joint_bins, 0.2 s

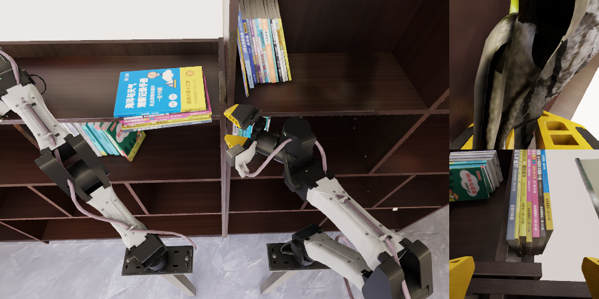R joints 25 52 38 12 -33 -91, 258 -2 29, 53 85 -2, 2 1 100, 94. L joints 42 120 132 -49 -6 -107, 413 619 23, 52 62 -59, 21 58 79, 11. Camera -166 19 549, 56 -1 -83, -3 -100 0

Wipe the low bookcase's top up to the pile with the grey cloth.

128 128 128 128 128 128 255 125 105 94 138 141 139 14
